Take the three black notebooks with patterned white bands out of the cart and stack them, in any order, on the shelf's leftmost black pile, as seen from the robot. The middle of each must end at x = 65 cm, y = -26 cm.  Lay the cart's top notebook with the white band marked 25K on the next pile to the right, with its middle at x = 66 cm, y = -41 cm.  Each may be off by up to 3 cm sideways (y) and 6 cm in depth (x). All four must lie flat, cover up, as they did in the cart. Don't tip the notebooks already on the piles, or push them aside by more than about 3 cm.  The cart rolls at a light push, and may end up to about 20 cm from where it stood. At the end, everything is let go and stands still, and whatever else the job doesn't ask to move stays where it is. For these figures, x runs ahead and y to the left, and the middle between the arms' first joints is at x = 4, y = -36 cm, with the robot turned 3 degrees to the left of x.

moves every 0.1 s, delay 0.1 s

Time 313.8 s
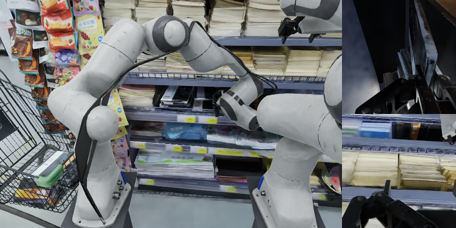C536 R607580464506586551400502508087e577541315 L544664513466523591494596473012e488559437

L498499499
L498499499
L498499499
L498499499
L498499499500500499516
L498499499500499499516
L498499499500499500516
L497498500500499500507
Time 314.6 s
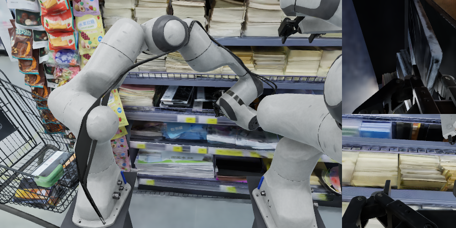C536 R607580464506586551400502508087e577541315 L544664512467524591495596473028e487559437

L497499500
L498499500
L498499500
hold
hold
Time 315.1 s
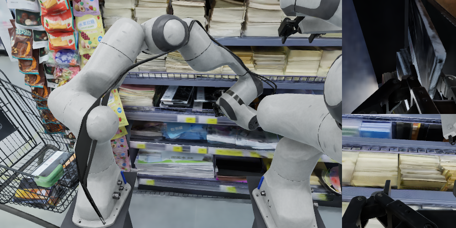C536 R607580464506586551400502508087e577541315 L544664512466524591495596472028e487558437

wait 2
L500505500498500501500
L500510500496500501500
L500511497495500501500
L500511495495500502500
L500512490495501502500
L499515485494501502500
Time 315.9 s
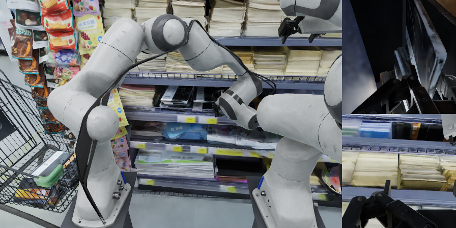C536 R607580464506586551400502508087e577541315 L543665512465526590496596471028e487558437

L498516478495501502500
L497517473495501502500
L496512468496501502500
L496504467
L496496461499501500512
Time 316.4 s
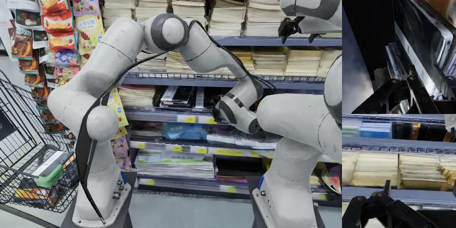C536 R607580464506586551400502508087e577541315 L541668504465529589494594467028e487557436

L495495455500500500512
L495494456500501500509
L495492464
L496490473502500501519
L496490480502500501520
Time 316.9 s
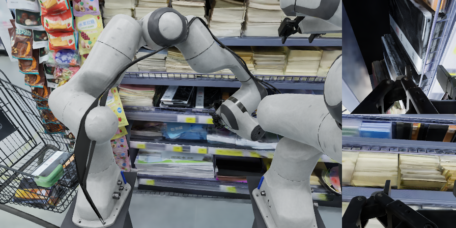C536 R607580464506586551400502508087e577541315 L540666490466531589494593465044e487552432

L497491484502500501516
L498493486501500500506
L499493487
L500493488
L501493488
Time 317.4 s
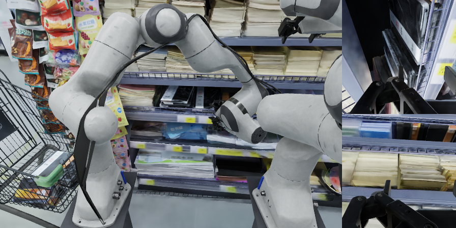C536 R607580464506586551400502508087e577541315 L538664485466531589494593465060e487550430

L501494488
L501495490
L501496493
L502497495
L502497496
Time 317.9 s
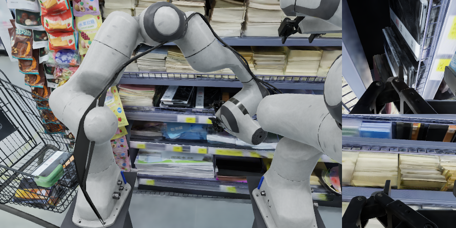C536 R607580464506586551400502508087e577541315 L538663483466531589494593465060e487549429

L503497497
L503498497
L503499498
L502500499
hold
